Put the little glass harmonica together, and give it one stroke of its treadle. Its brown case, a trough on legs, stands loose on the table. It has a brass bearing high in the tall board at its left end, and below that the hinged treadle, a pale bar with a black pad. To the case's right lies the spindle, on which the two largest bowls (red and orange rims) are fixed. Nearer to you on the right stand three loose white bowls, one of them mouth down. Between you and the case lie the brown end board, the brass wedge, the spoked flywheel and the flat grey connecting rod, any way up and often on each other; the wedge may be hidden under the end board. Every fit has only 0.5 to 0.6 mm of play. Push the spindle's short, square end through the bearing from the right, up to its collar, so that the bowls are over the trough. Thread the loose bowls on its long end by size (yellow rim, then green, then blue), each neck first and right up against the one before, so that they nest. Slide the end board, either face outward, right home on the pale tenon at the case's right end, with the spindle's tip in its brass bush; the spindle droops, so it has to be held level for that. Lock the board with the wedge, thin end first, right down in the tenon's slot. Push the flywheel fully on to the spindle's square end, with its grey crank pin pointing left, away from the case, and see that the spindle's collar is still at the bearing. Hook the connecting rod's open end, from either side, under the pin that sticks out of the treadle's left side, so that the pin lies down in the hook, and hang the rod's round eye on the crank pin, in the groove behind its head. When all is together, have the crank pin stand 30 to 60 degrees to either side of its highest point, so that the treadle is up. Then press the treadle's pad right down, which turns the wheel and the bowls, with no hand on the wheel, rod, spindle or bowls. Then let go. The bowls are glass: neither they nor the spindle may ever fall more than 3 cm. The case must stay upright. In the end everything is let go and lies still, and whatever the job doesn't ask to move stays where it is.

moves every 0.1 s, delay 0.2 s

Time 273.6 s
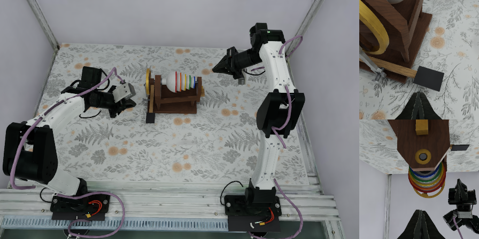C560 R531681408422562509491503400000 L459703382574561528534501406000

L500504500
L500504500
L500504500
L500504499
L499505499
L499505499
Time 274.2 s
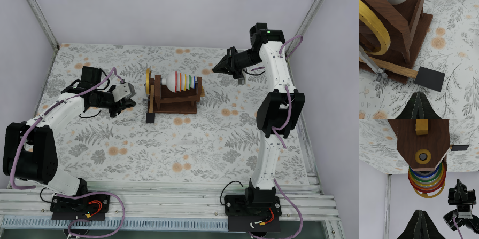C560 R531681408422562509491503400000 L459702383574561528534502406000

L499505498
L500504499
L500504499
L500502500
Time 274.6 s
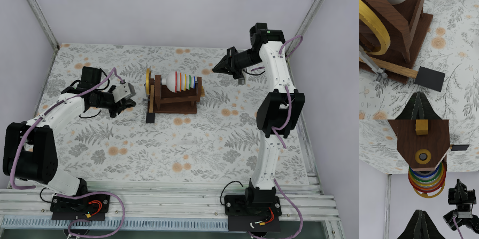C560 R531681408422562509491503400000 L459703382574561528534501406000

L499502500
L499502500
L499502500
hold
